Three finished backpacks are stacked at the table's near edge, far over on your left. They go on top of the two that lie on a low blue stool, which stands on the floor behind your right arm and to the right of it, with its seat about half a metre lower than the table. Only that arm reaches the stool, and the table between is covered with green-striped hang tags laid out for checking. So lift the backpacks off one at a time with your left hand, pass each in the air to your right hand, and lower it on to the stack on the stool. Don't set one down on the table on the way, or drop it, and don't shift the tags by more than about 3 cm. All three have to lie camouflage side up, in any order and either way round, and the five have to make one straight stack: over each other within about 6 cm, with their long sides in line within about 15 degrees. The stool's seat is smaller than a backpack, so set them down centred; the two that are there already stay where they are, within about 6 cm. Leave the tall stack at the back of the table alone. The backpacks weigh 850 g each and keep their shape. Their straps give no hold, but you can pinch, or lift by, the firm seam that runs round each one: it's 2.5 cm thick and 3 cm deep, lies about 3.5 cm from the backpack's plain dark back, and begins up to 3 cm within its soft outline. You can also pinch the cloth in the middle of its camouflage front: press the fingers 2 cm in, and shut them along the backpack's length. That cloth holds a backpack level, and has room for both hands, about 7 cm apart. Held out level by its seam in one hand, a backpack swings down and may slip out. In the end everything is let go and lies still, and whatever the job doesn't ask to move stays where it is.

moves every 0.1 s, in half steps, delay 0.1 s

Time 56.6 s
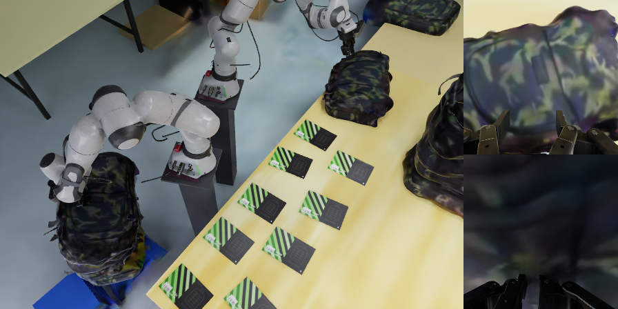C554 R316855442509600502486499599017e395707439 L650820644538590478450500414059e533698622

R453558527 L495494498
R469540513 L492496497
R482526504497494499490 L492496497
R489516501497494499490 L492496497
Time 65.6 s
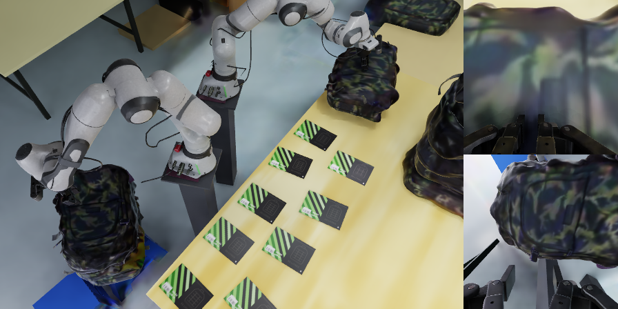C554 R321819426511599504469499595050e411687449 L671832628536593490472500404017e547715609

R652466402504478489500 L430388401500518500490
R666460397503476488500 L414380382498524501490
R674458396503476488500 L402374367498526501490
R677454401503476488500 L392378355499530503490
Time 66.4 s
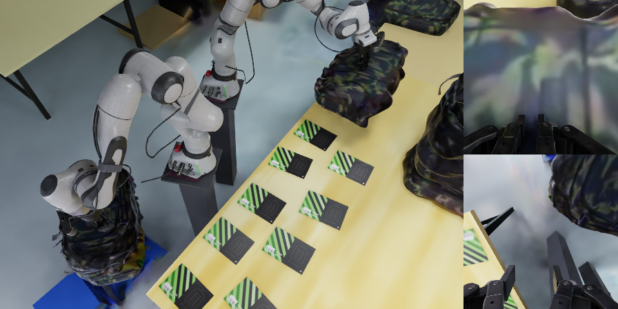C554 R368808392518598511446500584050e429677455 L652801591532593481449500414017e525688600

R676450428507476492500 L385434340500536500490
R677448434507474492500 L388444338500536500490
R678448441507474492500 L390450338499538498490
R677444448508476494500 L392454337499540498490
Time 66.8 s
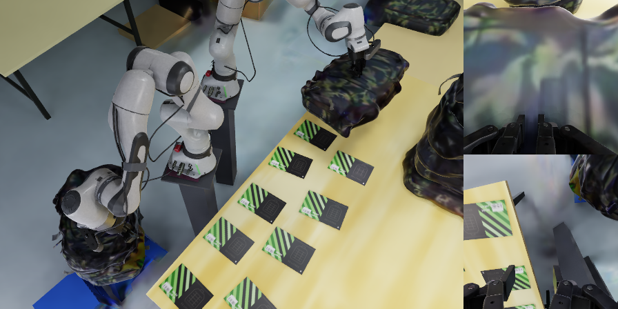C554 R395800379520597516435501576050e435675458 L636792566527593476434499424017e513681596

R676440450508476494500 L394456336499540498490
R677436457508478494500 L395460338501542497490
R678432463508478494500 L397462339500544496490
R681430475508480494500 L397466339498546496490
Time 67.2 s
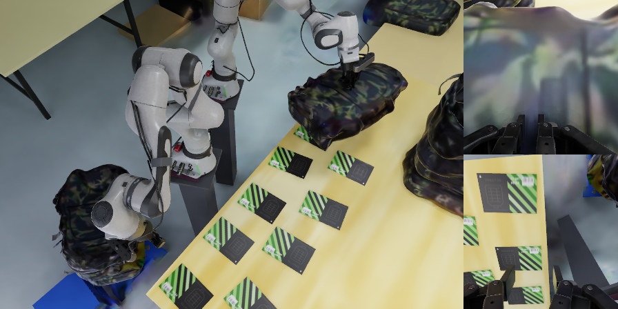C554 R422792372519596522425500566050e440674461 L620788540521593471421499439017e505677593

R685428484507480492500 L400468340498548496490
R689428495507480492500 L398474340498550496490
R691428505507480492500 L400478340498552496490
R690430517507482492500 L399482338498552496490
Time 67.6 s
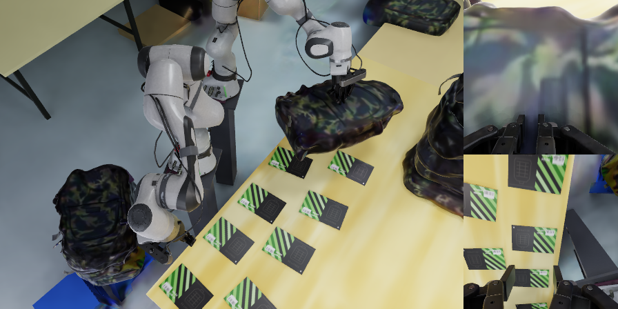C554 R449782369517595526417499556050e445673463 L603786515514593467409499458017e500676590

R691430523507482492500 L400486335496552497490
R690434535508482494500 L404486333496550497490
R689436542508480494500 L406488330496550497490
R687442556508480494500 L418490335497546499490
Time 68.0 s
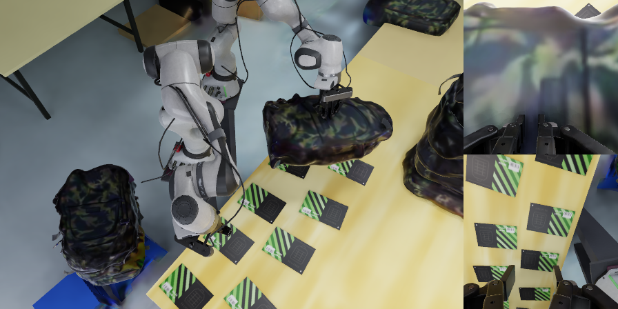C554 R478772373515595529412499547050e449672467 L584786493506593465402500481017e498676586

R685446566508480494500 L425494341496544500490
R679450580508482494500 L438496354496538500490
R675454591508482494500 L449496367494532501490
R667460606509482496500 L462496385494526501490
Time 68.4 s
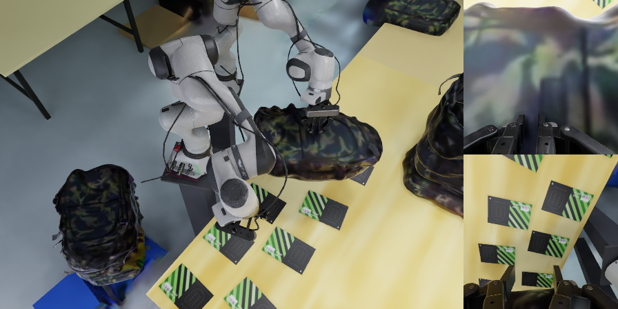C554 R505764383512594532407499536050e453672469 L569786473500594465400500501017e499678581

R661466617509482496500 L469494399495522503490
R656472629507482497500e507498514 L483492419496518502490
R650476636507484497500e506500513 L492490433496514502490
R648482644507484497500 L502488448495510503490
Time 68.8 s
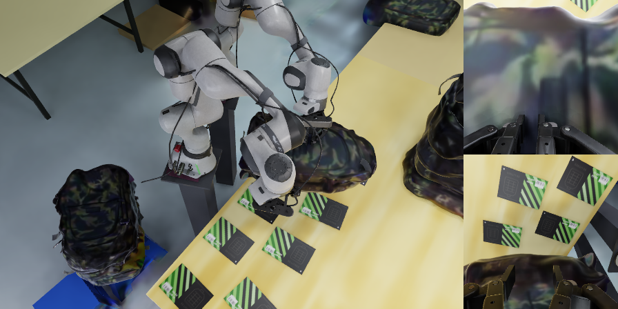C554 R529760400508594534403499526050e455672473 L562787463496594465401500511017e502680577

R647490647506484495500 L507488459495506503490
R636506648506486495500 L510488466495504503490
R630522648505488496500 L510488471494504501490
R598560643505494496500 L510486471494504501490
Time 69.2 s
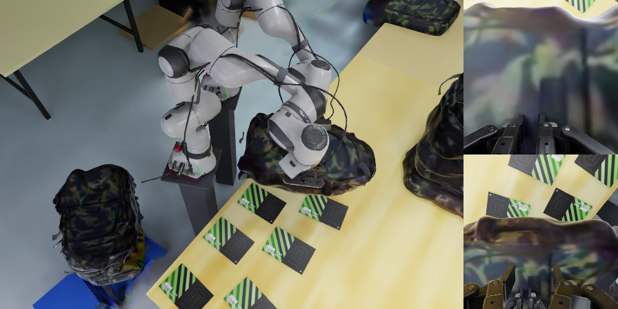C554 R549758423505594535401499516050e456672476 L561787460495594465401500513017e503681575

R573594638505498497500 L510486471494504501490
R542616615508500498500 L509488473
R524624595508502498500 L506492479
R515612568507504497500 L504498489
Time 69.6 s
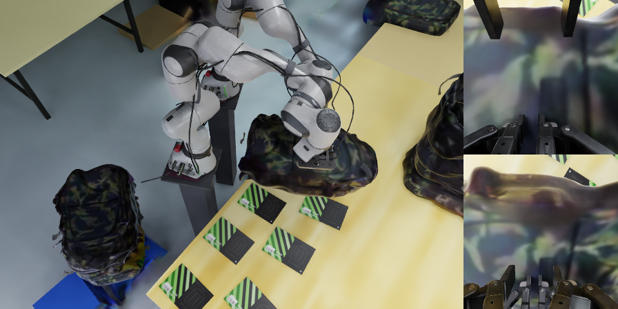C554 R560770443503594534401499512050e458672479 L562786458496593463401501514017e504682575

R514598551507506497500
R513574536507506497500
R513554527505504497500
R514534520505504497500 L496496502
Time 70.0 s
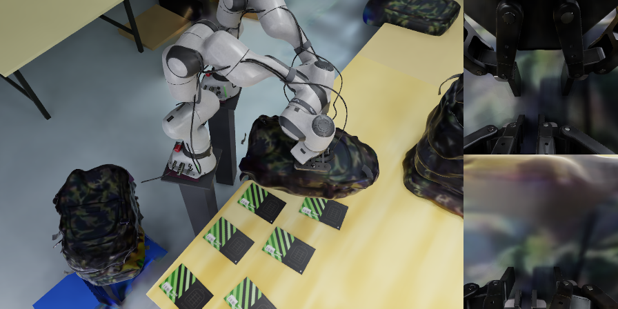C554 R560783449504594535401499513050e460672478 L563786457495593463401500515017e505683574

R514520515505502497500 L496496500
R514514515508502498500 L496494500
R514514515508502498500 L496494500
R514512515508502498460 L496494500
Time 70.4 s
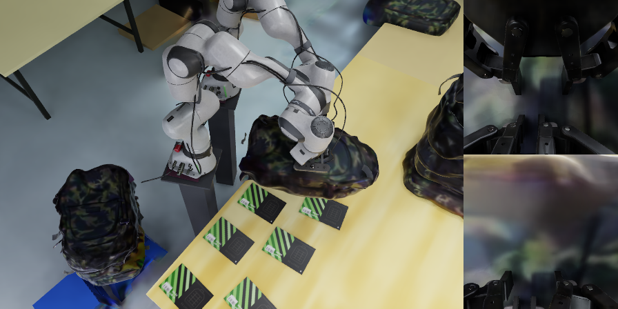C554 R560785450504594534401500513050e460672478 L563786457494593463401500515017e505683574

R514512515508502498460 L496494500
R511512514508502498460 L496494500
R507512514506500499463 L499492498
R503510514505498502474 L502490495
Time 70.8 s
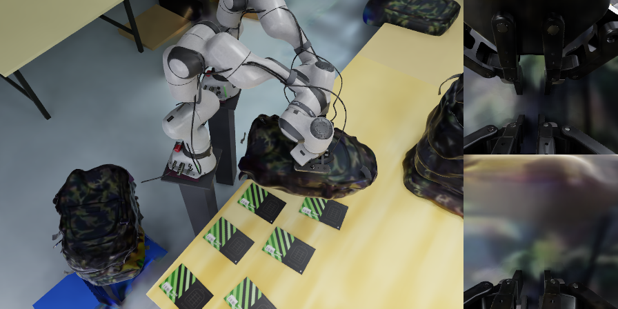C554 R562786450507593535401501515022e461672478 L562787457493593464401498515017e505683574

R498506514505496502483 L506488495
R498504514504496503485 L505488493
R498504514504496503484 L505488493
R498504514504496503484 L504488494
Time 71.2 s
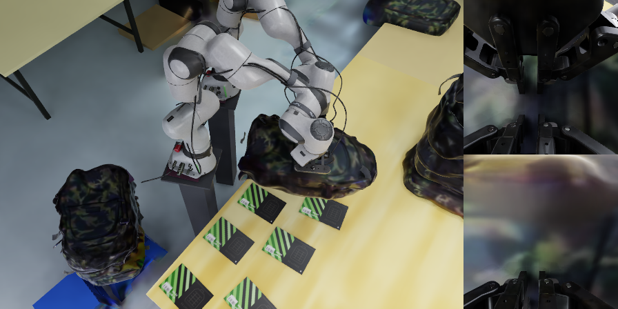C554 R562786450507593535401501516016e461672477 L562787458493593464401498515017e505683574

R498504514 L504490494
R498504514 L502492495
R495504513 L502494495
R494504512 L500498496
